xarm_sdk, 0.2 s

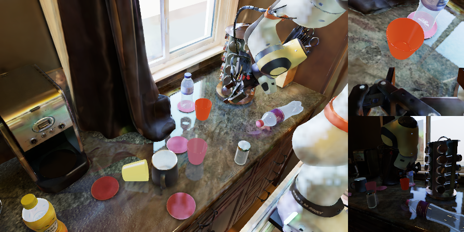R 460 -179 131, 59 27 -76, 55 -82 14, 88. Camera -7 548 749, 55 -50 -66, -67 -74 0
arm.set_servo_cartesian([459.5, -179.0, 131.1, 169.4, -39.3, 40.8])
arm.set_gripper_position(850)

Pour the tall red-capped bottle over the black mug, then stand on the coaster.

arm.set_servo_cartesian([392.1, -211.9, 125.1, 171.0, -22.6, 49.5])
